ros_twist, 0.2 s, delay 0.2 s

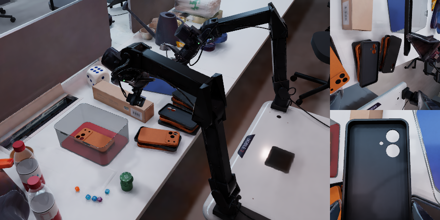R 428 -66 154, 47 41 -78, 5 -90 -44, 81. L 378 156 252, 15 -69 -71, 3 -71 70, 87. Camera -120 866 853, 40 -66 -63, -85 -52 0

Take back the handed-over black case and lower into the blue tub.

right_twist: {linear: {x: 0.077, y: -0.092, z: 0.003}, angular: {x: -0.32, y: -0.01, z: 0.12}}
right_gripper: {position: 0.068}
left_twist: {linear: {x: 0.002, y: -0.001, z: 0.002}, angular: {x: 0.00, y: 0.00, z: 0.00}}
left_gripper: {position: 0.089}
